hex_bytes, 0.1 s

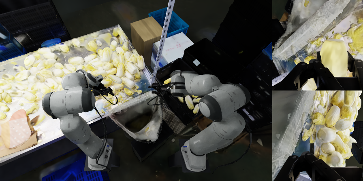R 97 1080 625, -82 48 29, -43 -87 22, 72. L -246 1110 595, 57 81 -12, -80 59 14, 47. Camera 1228, -2 87 50, 100 3 0

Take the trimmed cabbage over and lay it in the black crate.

8288578967C18247D82DA7C87AF84083C809808EB6
